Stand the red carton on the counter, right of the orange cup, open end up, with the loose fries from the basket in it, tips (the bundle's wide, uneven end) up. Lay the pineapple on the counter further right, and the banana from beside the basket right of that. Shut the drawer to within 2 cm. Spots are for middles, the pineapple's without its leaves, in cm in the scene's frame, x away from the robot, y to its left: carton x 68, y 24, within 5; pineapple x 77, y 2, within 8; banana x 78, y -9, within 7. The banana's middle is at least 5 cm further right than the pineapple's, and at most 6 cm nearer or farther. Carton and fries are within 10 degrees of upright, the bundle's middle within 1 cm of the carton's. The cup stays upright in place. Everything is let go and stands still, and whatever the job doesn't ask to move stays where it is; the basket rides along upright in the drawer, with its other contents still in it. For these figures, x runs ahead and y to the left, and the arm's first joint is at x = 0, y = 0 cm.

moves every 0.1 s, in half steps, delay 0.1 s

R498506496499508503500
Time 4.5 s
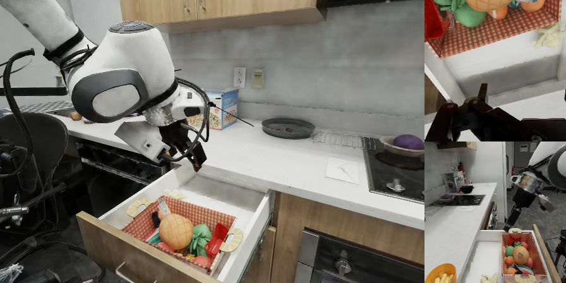C521 R485572386515589543424482563089e417451286

R497512493496516506500
R494522487493530510500
R495528480490540511500
R496534476489546514500
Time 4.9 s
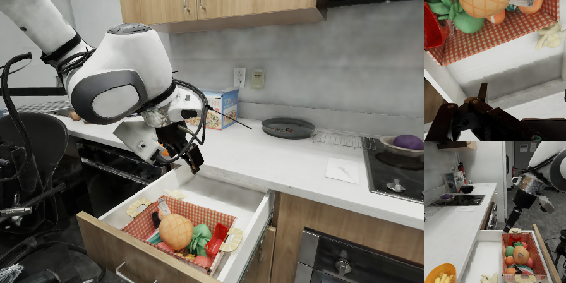C521 R484574385516591539433481572089e416451287

R495536474488548517500
R495538474488550517500
R497536473488552517500
R497536473488552517500
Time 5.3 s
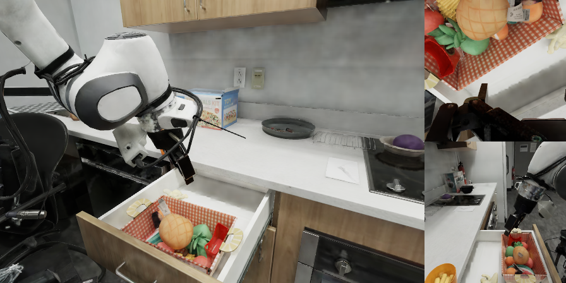C521 R482579382517593531451481585089e415451290

R495536474489552518500
R496536476489552518500
R496534477486552517500
R500534480486552517500
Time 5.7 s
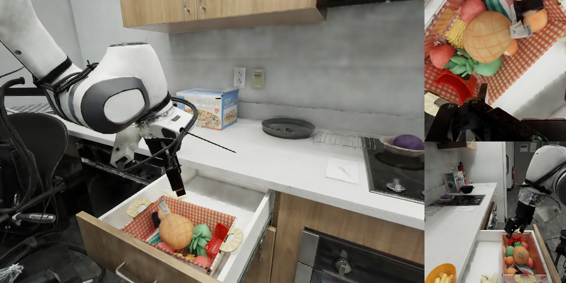C521 R480585378516596522476482595089e416451293

R501532482486552517500
R502532484488552517500
R502534484488552517500
R500532485488550517500
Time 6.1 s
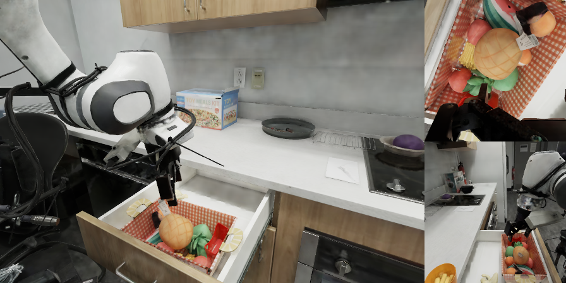C521 R479590375512599513503487599089e418451296

R501530487488544517500
R502524490489536514500
R503520492490532511500
R504516494491528509500
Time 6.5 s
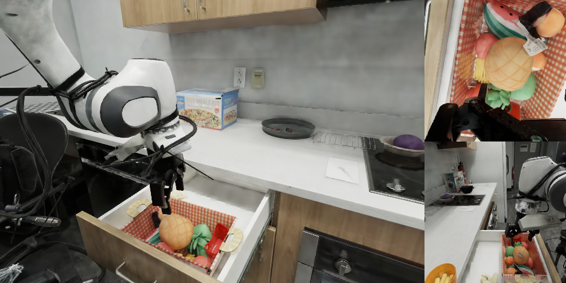C521 R477594372506600506524493597089e421452298

R504516494493528508500
R504514494493524508500
R504512494493522508500
R504510494493520508500
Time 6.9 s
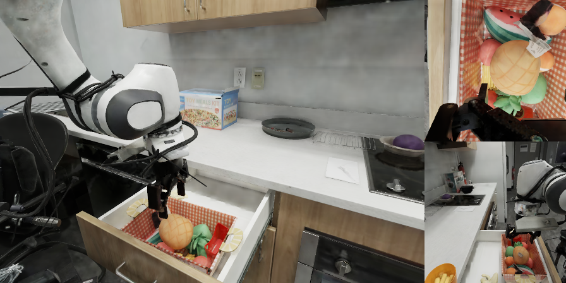C521 R477597371503600503536496593089e423453300

R505506498494514507500
R505502502495510504500
R505500502497506503500
R505498502
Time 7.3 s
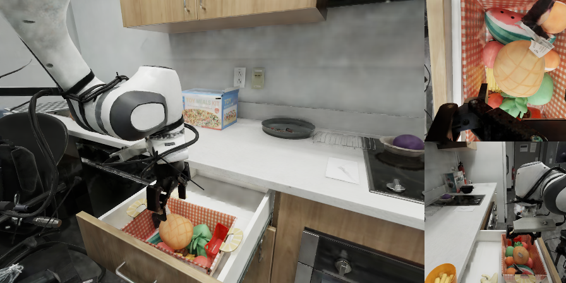C521 R477598370501600501541499591089e424453301

R505498502
R505498502
R505498502
R505498502
R505498502
R503498503
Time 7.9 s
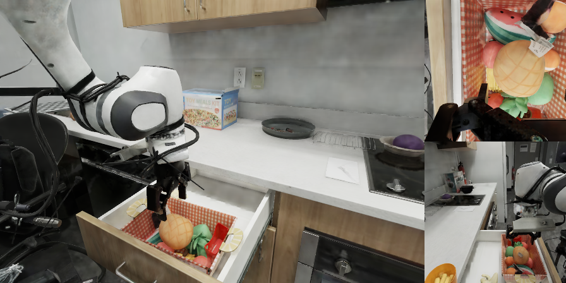C521 R477598370501600501542499591089e425453301

hold
hold
hold
hold
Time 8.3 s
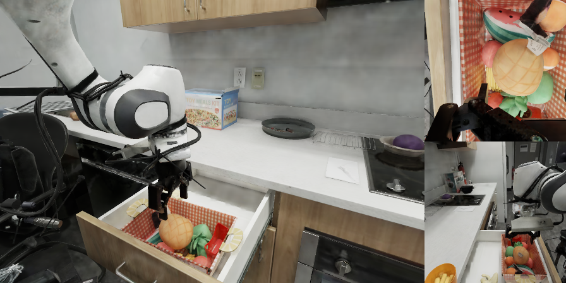C521 R477598370500600500543500590089e425453302

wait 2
R500518500
R500536500
R501552502
R504564505
R506568504
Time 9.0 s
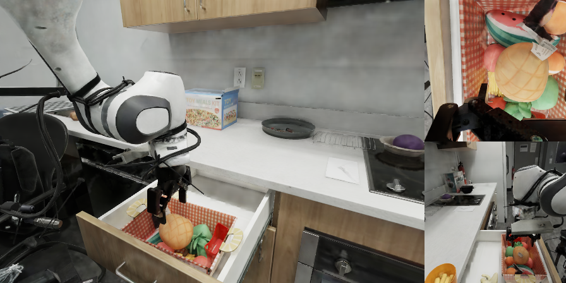C521 R476602370498600499544502590089e428454304

R509566505
R511550504
R513542505
R513536505502498495500
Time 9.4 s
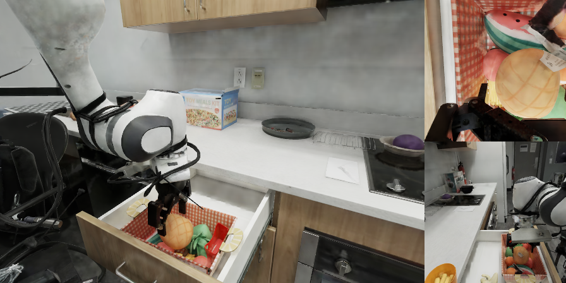C521 R476610370498600499544502590089e434457309

R511534506504498494500
R510530507504498494500
R507522506502498495500
R507520506502498495500
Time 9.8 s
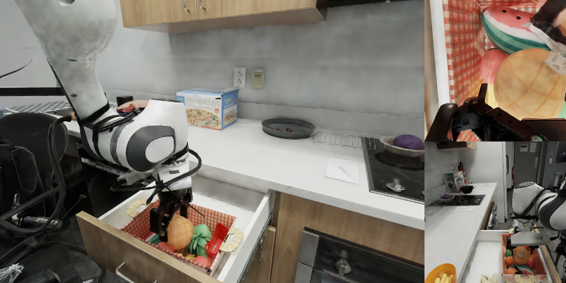C521 R476615370498600499544502590089e438459311

R508518507502498495500
R507520506504496494500
R507522506504496494500
R507518506504496494500
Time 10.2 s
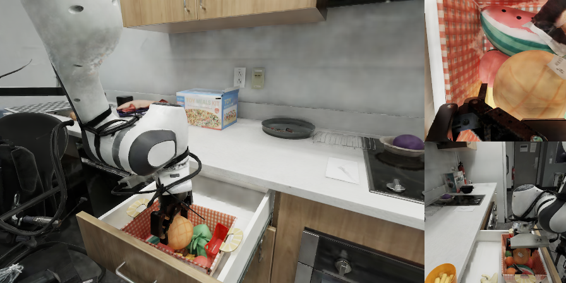C521 R476617370498600499544502590089e439460313

R506512504503498497500
R507506506503498497500
R507504506502498495500
R506502504504498494500
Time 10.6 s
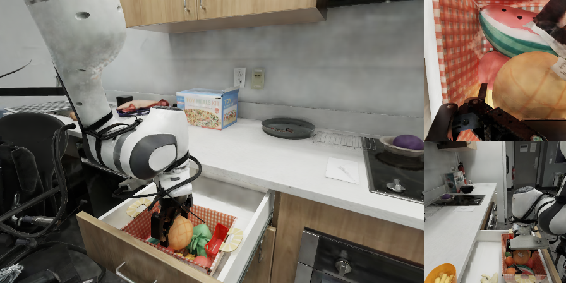C521 R476619370498600499544502590089e440461314

R506502504502496495500
R505502502502496495500
R505502502502496495500
R505502502502496495500
R505502502502496495500
R505502502502496495500
R503502503
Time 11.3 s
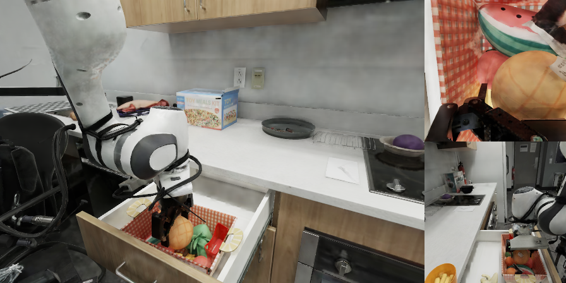C521 R477619370499600499544502590089e440461314

hold
hold
hold
hold
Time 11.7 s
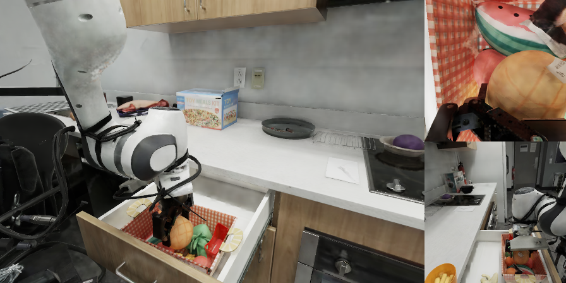C521 R477619371500600499543500590089e440461315

R498500496
hold
hold
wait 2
R499498498500500500460
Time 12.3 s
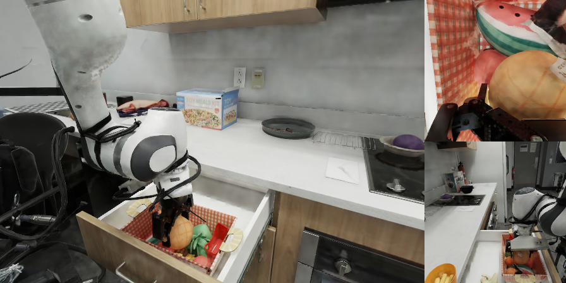C521 R477619370500600499543500590089e440461315

R499498498500500500460
R499498498500500500460
R498498496501500502460
R498500496501500502460
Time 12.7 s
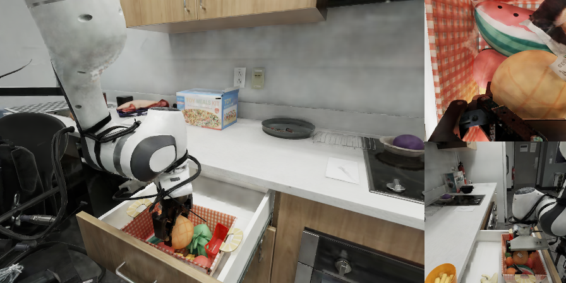C521 R478619371501600500543500590076e440461315

R498500496501500502460
R498500496
R498500496
R498498496
R498498496
R497498497
R497498497
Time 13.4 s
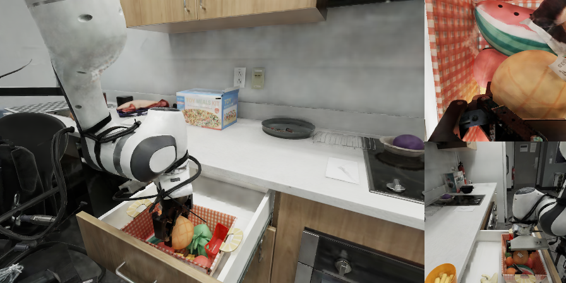C521 R478619371501600500543500590076e440461314

R496472500
R496446500
R498414501
R502388499498496501490
R521374512497482499490
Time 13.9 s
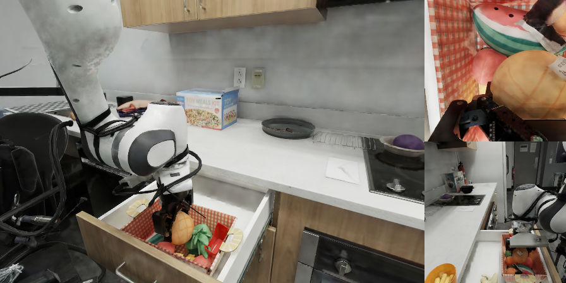C521 R478614372500600501545499590076e438459312

R537370525498472496490
R561378547498458496490
R579388563498450496490
R588398574498446496490
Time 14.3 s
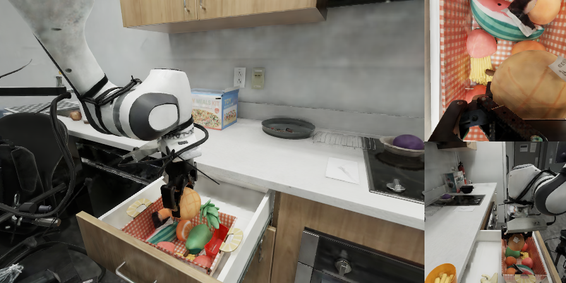C521 R484597376504600501532497595076e429455305

R595404580498442496490
R590422573497446497490
R586440569497450497490
R581456562495454498490
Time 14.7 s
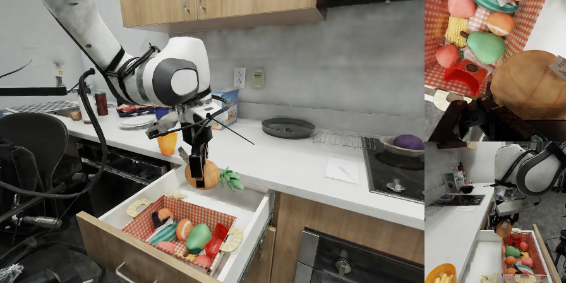C521 R497583386508600504507495600076e430455305

R584470561495456498490
R586478560495456498490
R589482561495458498490
R591490560495458498490
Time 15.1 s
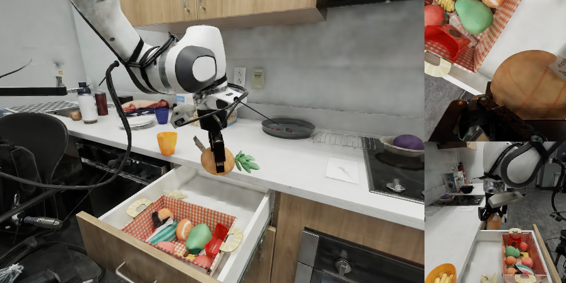C521 R508578394510599506487495599076e435457308

R593496561495458498490
R596502562495458498490
R572504547496468500490
R572506549496468500490
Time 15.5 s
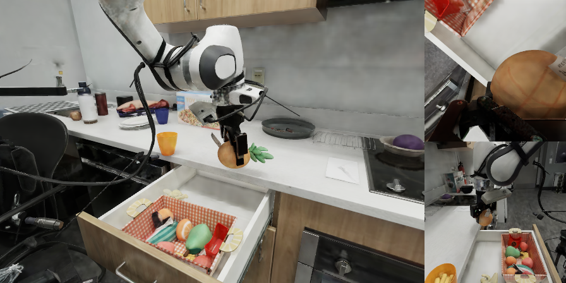C521 R520577402512599508469496595076e443462314

R576504551497466497490
R585502556497462497490
R569502546497470497490
R572504547495468498490
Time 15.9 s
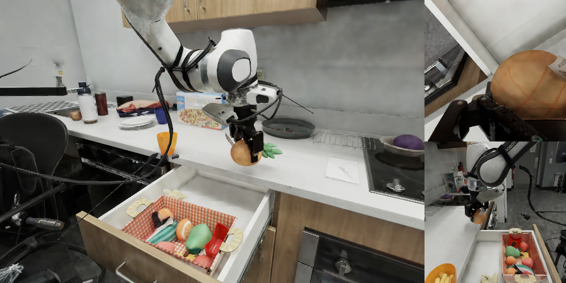C521 R530578407513599510456497590076e450468318

R576504551495466498490
R583502557497462497490
R567500547497470499490
R562510545497474499490
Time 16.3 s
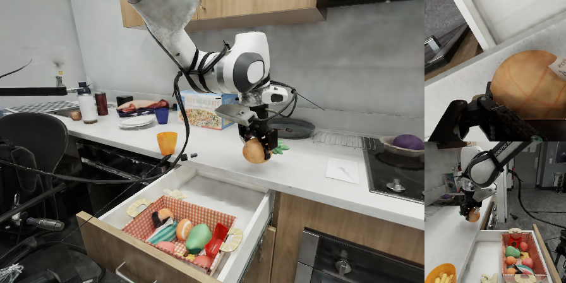C521 R540579413513598511444498583076e456474322

R554516542497476499490
R546516539497478499490
R537520534496482502490
R528520527496486502490
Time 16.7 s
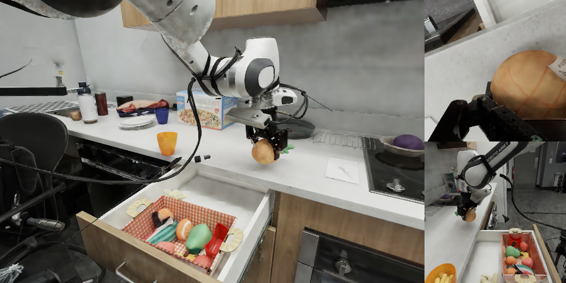C521 R547582417514598512437499577076e461480325

R521518523496488502490
R515514519498490501490
R510510517498492501490
R507510516498492501490
